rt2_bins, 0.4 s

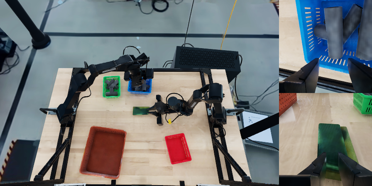R 52 -41 34, 1 94 -35, 100 -1 1, 14. L 252 -4 91, 10 -35 -93, 9 94 -34, 35. Camera -297 13 1031, 43 0 -90, 1 -100 0

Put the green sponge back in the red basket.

0 129 137 134 53 131 128 124 133 147 151 138 170 200 124
